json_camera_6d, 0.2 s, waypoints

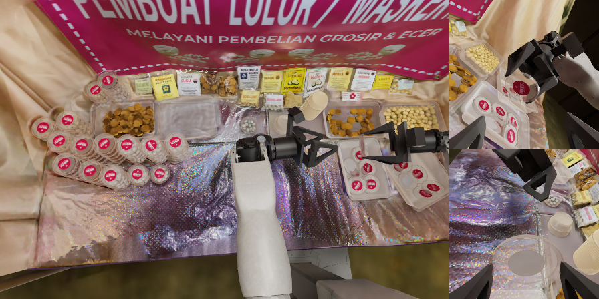R 392 -11 672, -93 7 37, -2 -99 14, 62. L 268 -18 644, 99 -12 7, 12 47 -87, 73. Base. Camera 775, 3 -28 -96
{"right": {"position": [0.392, -0.011, 0.672], "rotation": [-0.376, -0.119, -0.919, -0.024, -0.990, 0.138], "gripper": 0.062}, "left": {"position": [0.268, -0.018, 0.644], "rotation": [-0.075, -0.871, -0.485, 0.121, 0.475, -0.872], "gripper": 0.073}, "base": [0.000, 0.000, 0.000]}

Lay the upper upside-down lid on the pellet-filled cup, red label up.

{"right": {"position": [0.370, -0.034, 0.668], "rotation": [-0.200, -0.062, -0.978, -0.067, -0.995, 0.077], "gripper": 0.059}, "left": {"position": [0.272, -0.024, 0.647], "rotation": [-0.075, -0.871, -0.486, 0.129, 0.475, -0.871], "gripper": 0.074}, "base": [0.000, 0.000, 0.001]}
